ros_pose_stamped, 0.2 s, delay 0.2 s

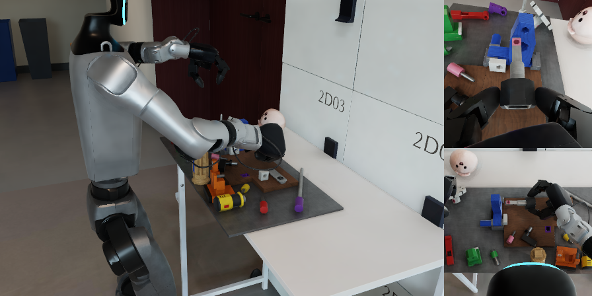R 380 0 78, 2 85 -53, 99 5 12, 34, tips -16 64 128, -17 107 125, -50 44 58. L 321 213 199, 16 -5 -99, 95 -25 17, 37, tips 11 60 124, 12 105 131, 46 41 54. Camera -90 -920 514, 34 85 -40, 93 -37 1
right_pose: {position: {x: 0.3796, y: 0.0004, z: 0.0778}, orientation: {x: -0.579, y: -0.653, z: -0.372, w: 0.315}}
right_gripper: {position: 0.0344}
right_thumb: {thumb_x: -0.0158, thumb_y: 0.0639, thumb_z: 0.1276}
right_index: {index_x: -0.0169, index_y: 0.1074, index_z: 0.1254}
right_middle: {middle_x: -0.0502, middle_y: 0.0439, middle_z: 0.0585}
left_pose: {position: {x: 0.3213, y: 0.2125, z: 0.1989}, orientation: {x: 0.789, y: 0.608, z: 0.049, w: 0.068}}
left_gripper: {position: 0.0368}
left_thumb: {thumb_x: 0.0107, thumb_y: 0.0600, thumb_z: 0.1244}
left_index: {index_x: 0.0122, index_y: 0.1050, index_z: 0.1306}
left_middle: {middle_x: 0.0460, middle_y: 0.0405, middle_z: 0.0541}

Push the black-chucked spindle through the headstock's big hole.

right_pose: {position: {x: 0.3848, y: 0.0063, z: 0.0694}, orientation: {x: -0.642, y: -0.662, z: -0.277, w: 0.271}}
right_gripper: {position: 0.0000}
right_thumb: {thumb_x: -0.0158, thumb_y: 0.0640, thumb_z: 0.1276}
right_middle: {middle_x: -0.0502, middle_y: 0.0439, middle_z: 0.0584}
left_pose: {position: {x: 0.3215, y: 0.2125, z: 0.1988}, orientation: {x: 0.789, y: 0.608, z: 0.049, w: 0.068}}
left_gripper: {position: 0.0420}
left_thumb: {thumb_x: 0.0106, thumb_y: 0.0606, thumb_z: 0.1243}
left_index: {index_x: 0.0121, index_y: 0.1047, index_z: 0.1305}
